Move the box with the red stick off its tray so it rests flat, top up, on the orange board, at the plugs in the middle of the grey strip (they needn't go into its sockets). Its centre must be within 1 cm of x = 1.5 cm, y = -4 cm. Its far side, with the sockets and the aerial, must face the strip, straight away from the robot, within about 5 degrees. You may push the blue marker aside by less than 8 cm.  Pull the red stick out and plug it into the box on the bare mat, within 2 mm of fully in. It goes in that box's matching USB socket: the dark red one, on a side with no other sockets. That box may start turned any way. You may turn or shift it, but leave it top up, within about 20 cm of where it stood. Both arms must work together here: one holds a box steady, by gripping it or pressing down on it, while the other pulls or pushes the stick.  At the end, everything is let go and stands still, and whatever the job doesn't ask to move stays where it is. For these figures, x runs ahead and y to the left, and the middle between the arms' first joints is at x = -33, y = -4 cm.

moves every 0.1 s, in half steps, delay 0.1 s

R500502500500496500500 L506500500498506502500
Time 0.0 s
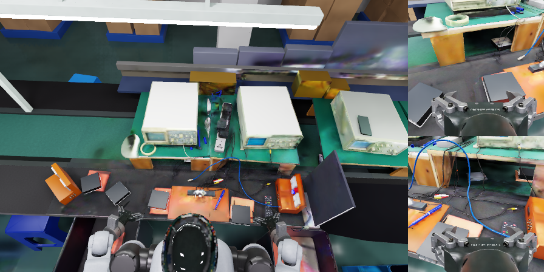C555 R586808344483559579598499521103e574767199 L416808348525559577595501469102e406757202

R498504498500492500500 L512500499498512502500
R500508498498486498500e552472499 L520502501496522506500
R500510496498480498500e568464502 L526504498492528508500e412460533
R500514494498476496495 L530504500491534511500e395452546
R500516494498476498495 L532506498491538511500
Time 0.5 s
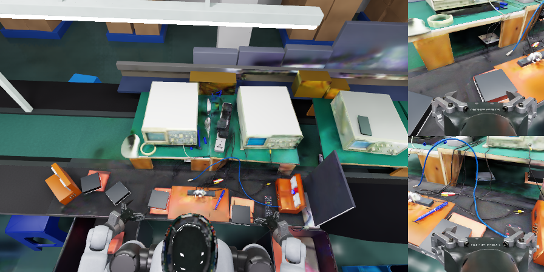C555 R585809344472559576594499535102e583763201 L422808348537564567586504449102e392752208

R500516494498474498494 L534504498492536508500
R502516494498474498500e565472520 L532504500493536510500
R502514496498476498500e563472522 L532502502493538510500e413452581
R502516494496476496500 L532502502493538510500e413446591
R500514494496474496500 L532506498491536511500
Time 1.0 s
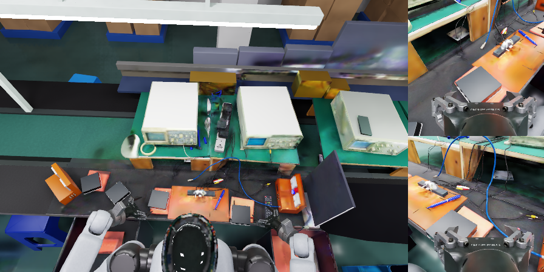C555 R584812343457561567583498555096e597758206 L431808349550572547564506423102e371743227

R498514496498474498500 L534504498491536511500
R498516496498474498494 L534504500490538509500
R498516496498474498494 L534504500490538509500
R500514496498474498494 L534504502493536510500
R500516496498476498500 L538504502492534508500e469436618
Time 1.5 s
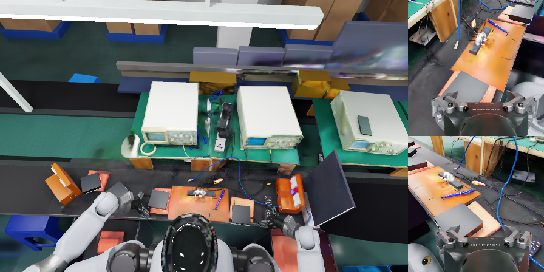C555 R582815342443562554568498573091e609755214 L441809348555580523535503406102e358731253

R498516496498476498500 L552506499494530506485e479434619
R498514496498476498500 L562512498494524504485
R500510498498484498500 L546510493496514502488
R500508500498488498500 L544510495498508502485
R498508496498484500500 L560510494500506498488
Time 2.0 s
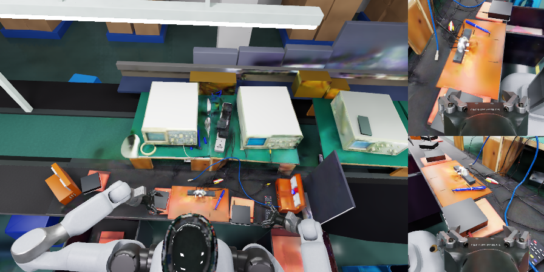C555 R582817341436564543555498584089e617752222 L453811349556582511518501402084e355718279

R498508496500482500500 L574512490500508498491
R500510498500484498494 L573514488498508498486
R498510498498484498494 L573512488498508498487
R498508498498482498495 L574512492500508498491
R500506498498488500500 L546506493
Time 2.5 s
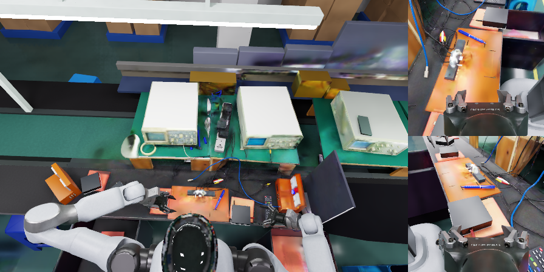C555 R581819341431564532541498591084e623750230 L472814348558581508513501401064e360710300

R500506498498490500500 L548506493500506500488
R498508496498486500500e526472532 L562508496500506498488
R498508498500482498500e532464540 L574510494500508498491
R502510496500488498500 L544508495
R500508496498490498500 L546506495500504500488e535492554
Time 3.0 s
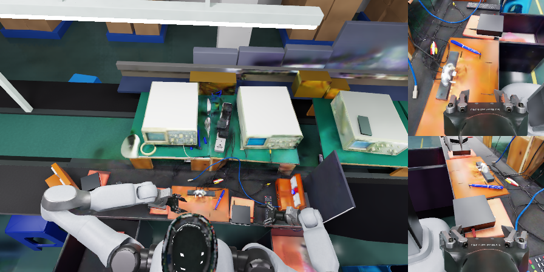C555 R580820340428565524531498595084e629745237 L485815347559581505508501400052e369707317

R498508496498486498500 L562508496500504498488e548494567
R498506498500482498500 L574510494500508498491
R502506498498490500500e520468533 L544508497
R502506498498492500495e520464535 L546506499500504498488
R502510494498488498495 L560510498500504498488
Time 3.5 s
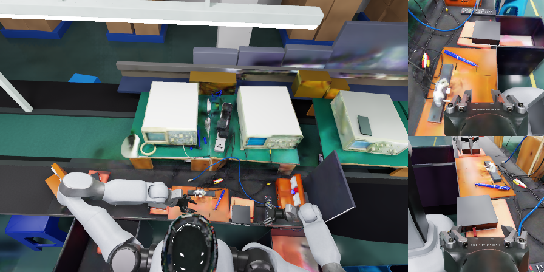C555 R580821340426565516521499598083e633740245 L498817347560580503504501400038e379708331

R500512494498484498500 L576510495500508498491
R500506498498490498500 L546506499
R502504498498494498500 L544506501500504498487
R500504498500494500500 L558510501500504498488
R500504498500494500500e510474525 L576510495500506498491e573506552
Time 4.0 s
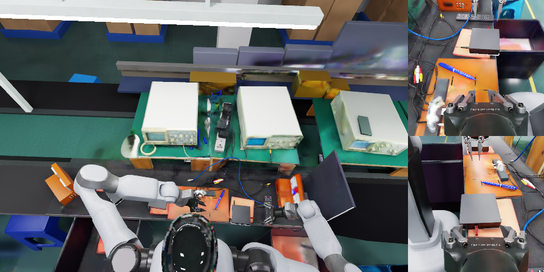C555 R579823339425566509512499599079e636735251 L514819346561579500499501400020e391710341

Re507474520 L546506499e552494533
R504502498 L544506499500504500490
R502504498 L556510503500504500491
L574510498500506498494
L544508501
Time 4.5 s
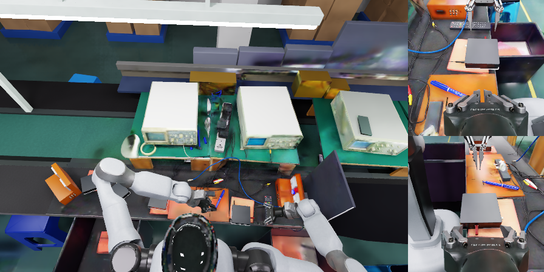C555 R579823339425566508511500599079e637732254 L529821345562578497495500400007e405711350

L538506502500504498493e545494519
L542508501500504498493e553490519
L542508501
L530506504
L526504500500502500500
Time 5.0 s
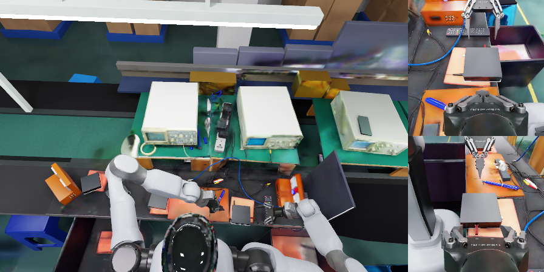C555 R580823339425566508511500599079e637732254 L538823345563578496493500400000e416712354

Re502488506 L520502499e528492506
Re502488506 L516502501e526490506
R502502496 L512502501
L512502503502502500500
L512502501
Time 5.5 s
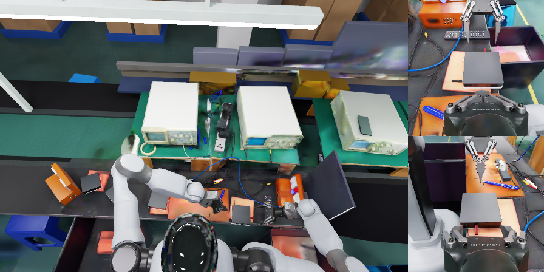C555 R580823339425566508511500599079e637731255 L543823345563578495491501400000e421712356

L512502499
L514502497
L512502497
L506500500
hold
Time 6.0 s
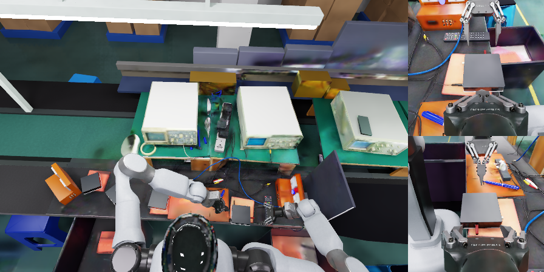C555 R580823339425566508511500599079e637732254 L545824345563578495491501400000e424712356

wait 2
Re493526486
Re486552473
R498498504e480566469
R498498504e476570471
Re470576472
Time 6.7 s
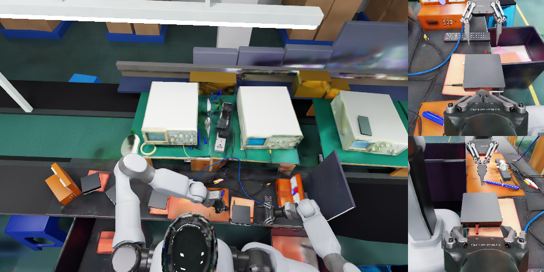C555 R580823339425566508510500599079e634740250 L545824345563578495491501400000e424712356

Re466584474
Re461588476
Re463578482
hold
hold
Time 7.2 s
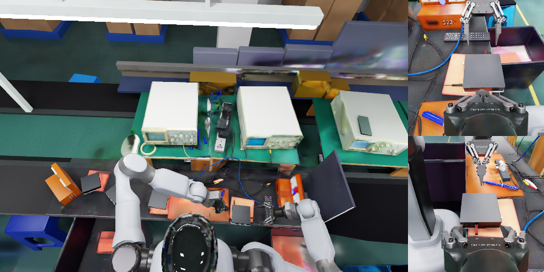C555 R580823340425566509511499599079e629752247 L545824345563578495491501400000e424712356

hold
hold
hold
hold
hold
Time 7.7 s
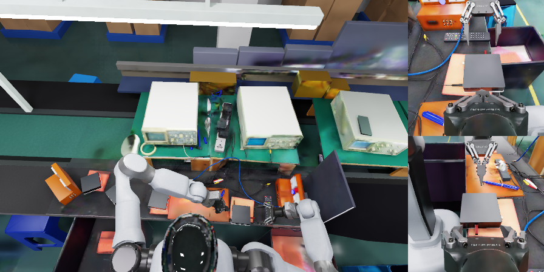C555 R580823339425566508511500599079e628755246 L545824345563578495491501400000e424712356

hold
hold
hold
R498508500 L500510498
R496516500500498500500 L500520498
R492530498e519470519 L502532498500498500500
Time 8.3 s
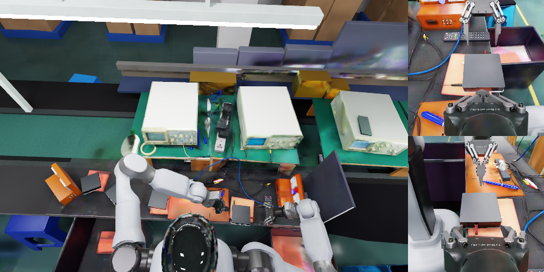C555 R579824339425566508510500599079e628755247 L545825344563578495491501400000e425714357

R490538501500498500500e524462525 L502542500
R490534493 L508534498
R486522497 L512522499
R484506501e515470515 L516504501
R480498499e519460515 L516492501e520488503
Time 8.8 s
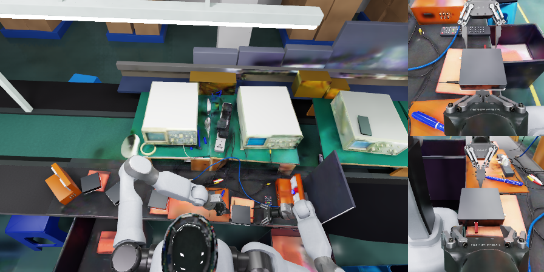C555 R576830340425566508510499599079e630751250 L547832343562578495491500400000e428718357

R484490495 L516482503e516480503
R478484495 L520476501
R476472495 L520464501
R476462495e517454509 L524452499502500494500
R478454497e519446511 L524444501502500492500
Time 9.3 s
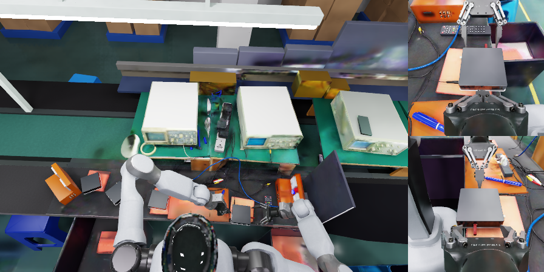C555 R576827341427568508511500599079e633744251 L548829344560580496493500400000e430714357

R478452493500496504500 L524442497500502492500
R476460493500496506500 L522448497500502494500
R476468495502496506500 L522456497502502494500
R476480493500496506500 L522468497502502492500
R476486493500496506500e504486506 L522474497502502492500
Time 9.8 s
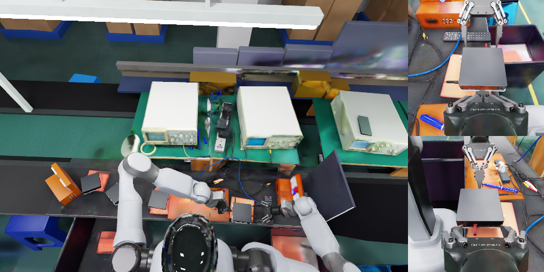C555 R576821341427568508510500599079e635737252 L548823344560580495492500400000e428711357

R478490493500496506500e504488504 L522478497500500492500
R478490493500498506500 L524478499502500492500
R478490493 L524478499502502492500
R478490493 L524478499502502492500
R478490495500498506500 L524478499500502492500
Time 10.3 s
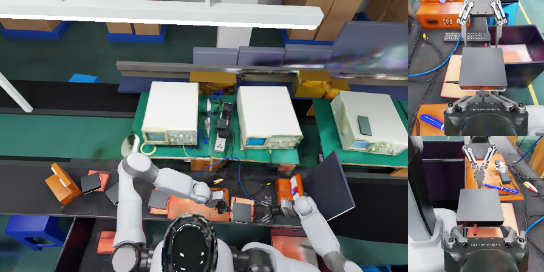C555 R576821341427568507510500599079e636736252 L547823344560580495492500400000e428710357

R478490495500498506500 L524478499500500492500
R478490495500498506500 L524478499502500492500
R478490493500498506500 L524478499502502492500
R478490493500498506500 L524478497502502492500
R478490495500498506500 L524478499502502492500
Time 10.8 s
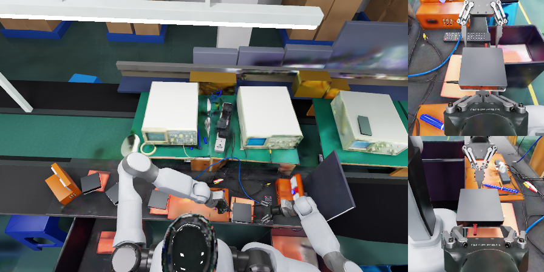C555 R576821341427568508510500599079e636736253 L547823344560580495492500400000e428710357

R478490495500496506500 L524478499502500492500
R478490493500496506500 L524478499500500492500
R478490493500498506500 L524478497500502492500
R478490493502498506500 L524478497500502492500
R478490495502498506500 L524478499502502492500
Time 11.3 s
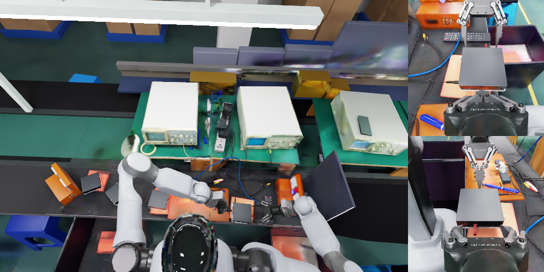C555 R576821340427568507510500599079e636736253 L548823344560580495492500400000e428710357

R478490495500496506500 L522478499502502492500
R478490495500496506500 L522478499502500492500
R466490496500496506500 L512478499502500492500
R456490499500498506500 L502478502502500492500
R432490502500496506500 L478480507502500492500
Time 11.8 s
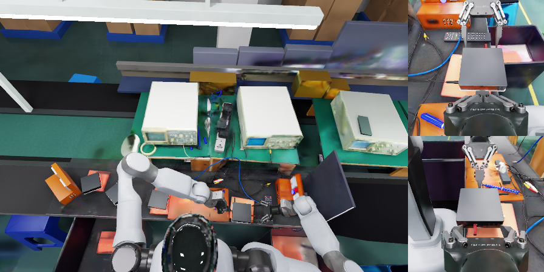C555 R574821341427568507510500599079e636737254 L546823344560580496493500400000e425710356

R414488505502494506500 L460480508500500494500
R402488506502492506500 L450480507500500494500
R400486508500494506500 L448480509502498494500
R424486503500494508500 L472482506502500492500
R424484503502494508500 L472482504502500492500
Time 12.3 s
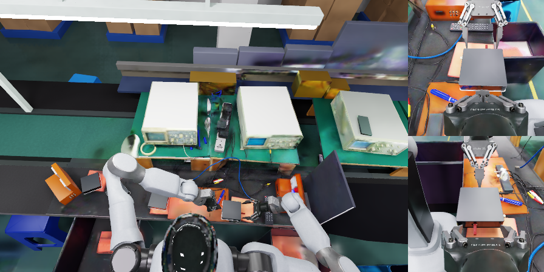C555 R559821345427569506508500600079e634743258 L531823347560580497495500400000e413707352

R412488503500494506500 L460480508502500492500
R422486501502494508500 L470482504
R424484501502494508500 L472482504500500494500
R412486503500494506500 L460480506500500494500
R424486501500494508500 L470482504502500494500
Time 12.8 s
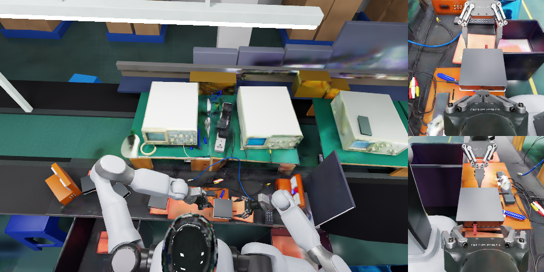C555 R546821348428569505507500600079e631753261 L517822350561579498497500400000e402704347

R424484501500492508500 L472482504502500494500e456498475
R414488501500492506500 L460480506502500492500
R422486501502494508500 L470482506500498494500
R424484499500494508500 L472484504
R412486501500494508500 L460482506502500494500
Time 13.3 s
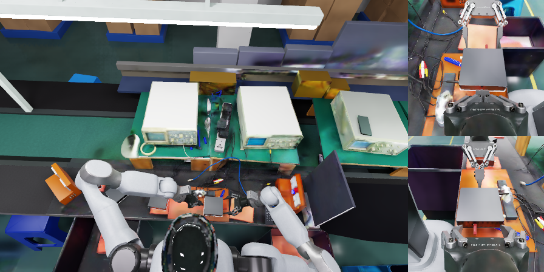C555 R533821351428569504505500600079e626764267 L505822352561580499499500400000e391703340

R424486499500494508500 L472482502502500494500
R428488496500494508500 L476484501500500494500
R426490496500492506500 L472484502502502492500
R426490496500494506500 L474486504502500492500
R440494496500494506500 L486492503500500494500
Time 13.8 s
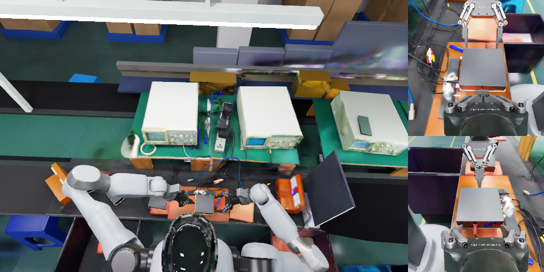C555 R521822353427569503504500600079e621771273 L492823355561579501501500400000e383702333

R447500493500494508500 L494498500500502494500
R451502493500494508500 L500498500502502492500e487512489
R457502491500496506500 L504496498502502492500e487512491
R461500490500496506500 L508492498502502492500
R467496490498496506500 L516486497502502492500
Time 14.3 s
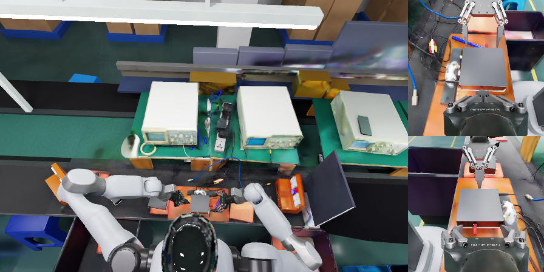C555 R515824355427568503503499600079e617775277 L486826356561580501502501400000e379704331

R471498488498496506500e497502510 L518488495500502494500
R471498488498496506500e498502508 L518490495500504494500
R471500486498494506500 L520492493500504492500
R471500486500494506500 L520494493502502492500
R471500486500496506500 L518494493502502492500
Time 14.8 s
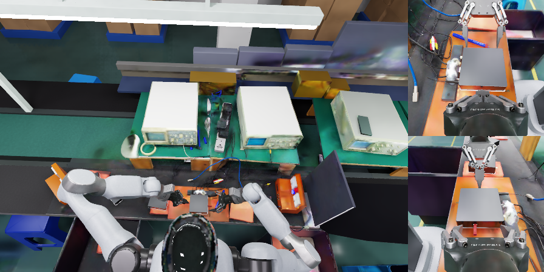C555 R514827355427569502502499600079e617776278 L485828356560580501502500400000e379704331

R473494486498496506500 L520488493502504492500
R473492486498496508500 L522484493500504494500
R475490485500496506500 L522482495500502494500
R475488485500496506500 L522482495500502494500
R475488487500496506500 L524482495502502492500
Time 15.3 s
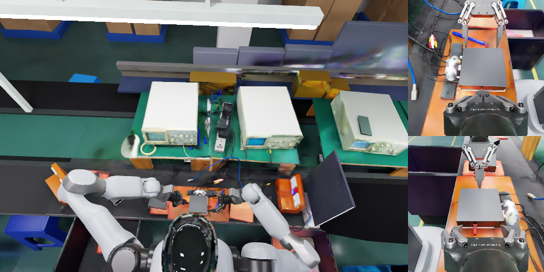C555 R513828355427569502502500600079e616776278 L485829356560580501502500400000e379705331

R475488487500496506500 L524482495502502492500
R477488487500496506500 L524482495502504492500
R477488485498496506500 L524480493500504494500
R475488485498496506500 L524482493500502494500
R475488487500496506500 L524482495502502494500
